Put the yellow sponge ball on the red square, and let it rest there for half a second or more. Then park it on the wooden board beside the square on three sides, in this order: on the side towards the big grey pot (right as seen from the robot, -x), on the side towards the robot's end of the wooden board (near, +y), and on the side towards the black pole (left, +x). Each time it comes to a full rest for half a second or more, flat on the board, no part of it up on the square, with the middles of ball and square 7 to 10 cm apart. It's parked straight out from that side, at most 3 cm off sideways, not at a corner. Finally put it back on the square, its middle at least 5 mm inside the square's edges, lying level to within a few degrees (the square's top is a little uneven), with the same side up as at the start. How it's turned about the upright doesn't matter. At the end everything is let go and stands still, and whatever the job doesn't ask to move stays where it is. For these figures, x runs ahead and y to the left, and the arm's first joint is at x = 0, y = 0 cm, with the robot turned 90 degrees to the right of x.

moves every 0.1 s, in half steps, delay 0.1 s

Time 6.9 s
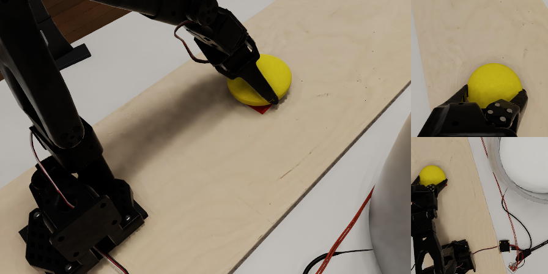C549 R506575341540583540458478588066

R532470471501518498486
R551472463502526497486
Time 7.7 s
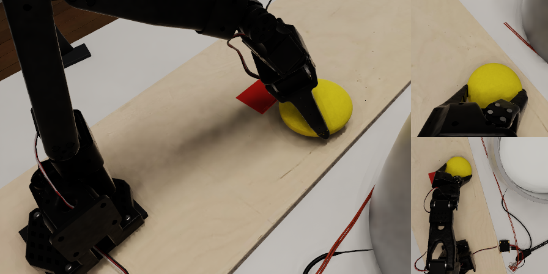C549 R522576328548584526485479597065

R506506505501498496531
R501502516500494500531
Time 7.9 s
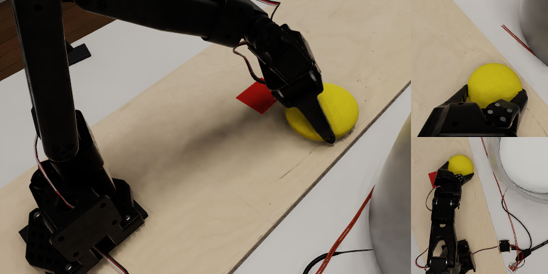C549 R523577328550583526486478597068

R501498516500494500524
R500496510500496500507
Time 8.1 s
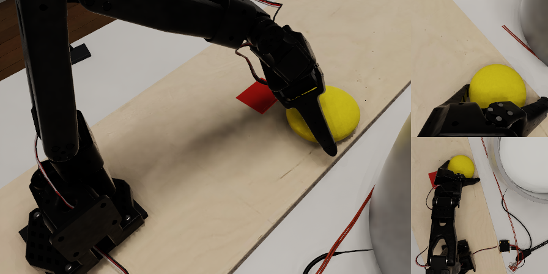C549 R524577329550582526485478596092

R499500504
hold
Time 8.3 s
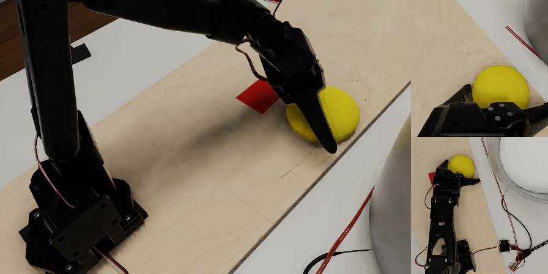C549 R524577330550582527484478596095

hold
hold
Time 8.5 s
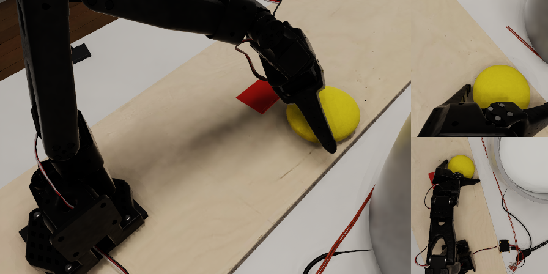C549 R524577330550582527484478596095

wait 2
R500500497501502498479
R500502493500504500479
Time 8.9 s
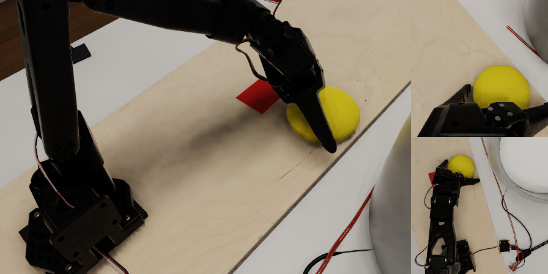C549 R524577330550582527484478596092

R500502490500504500462
R503498490500504500473
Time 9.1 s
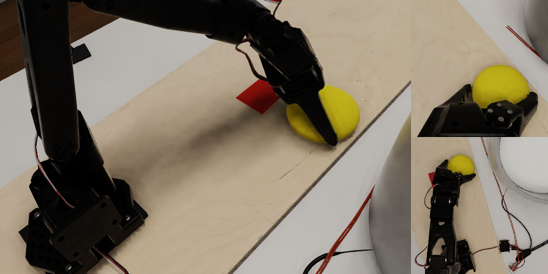C549 R524577330550582527484478596073

R493486490500502500483
R486472492500500500486
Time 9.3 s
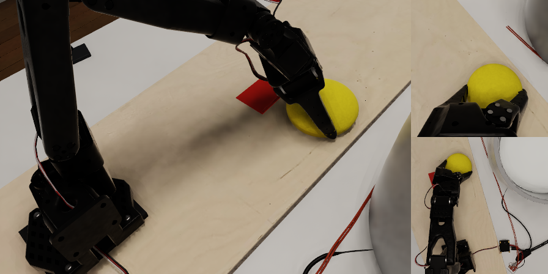C549 R524577330550582527484478596066

R463468489500496500486
R440470487500492500486
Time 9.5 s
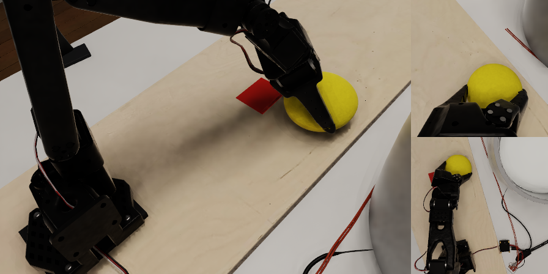C549 R522573329551582527484478596066

R423486489499488502490
R416498489499484502490
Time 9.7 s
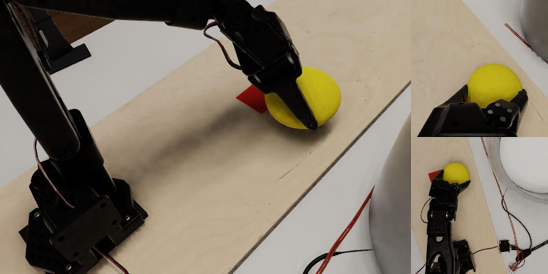C549 R513570327549582530480478595066

R414508487499482502490
R416510489500480500490
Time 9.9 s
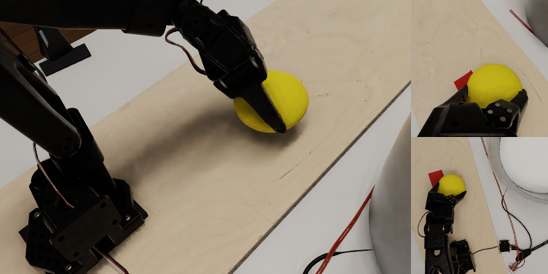C549 R507570326548582532475478594066

R423526489500480500490
R433540489500482500490
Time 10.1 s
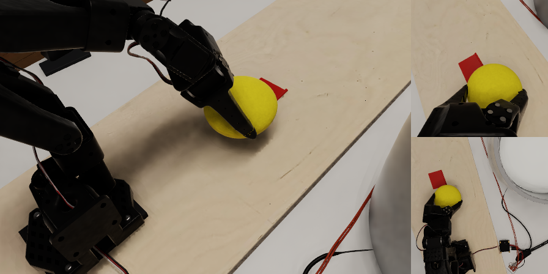C549 R498571325545582535468478592066

R463534492500488500490
R488524496
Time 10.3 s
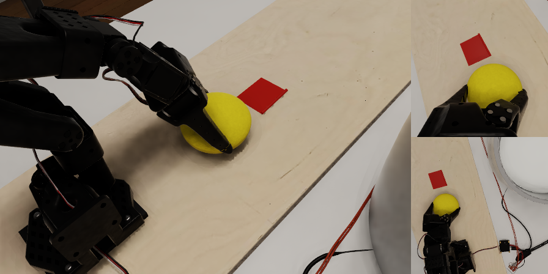C549 R493575324542582537463478590066

R488512509500492500531
R482508517498486503531
